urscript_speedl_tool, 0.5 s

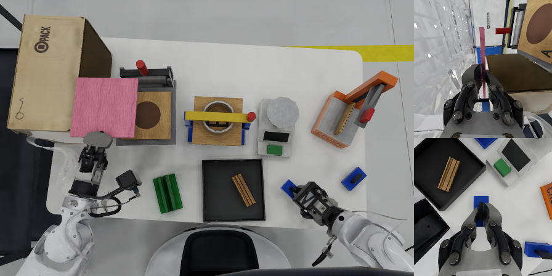R 260 905 -8, -52 70 49, 69 0 72, 8. L -249 721 128, 22 6 97, -1 100 -6, 6. Camera 983, 0 99 17, 100 0 0

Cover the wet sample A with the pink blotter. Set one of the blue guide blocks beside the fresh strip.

speedl(in_tool([0.000, 0.000, 0.000, 0.00, 0.00, 0.00]), a=5) # right
rq_move(255) # right
speedl(in_tool([0.083, 0.110, 0.030, -0.05, -0.03, -0.02]), a=5) # left
rq_move(251) # left
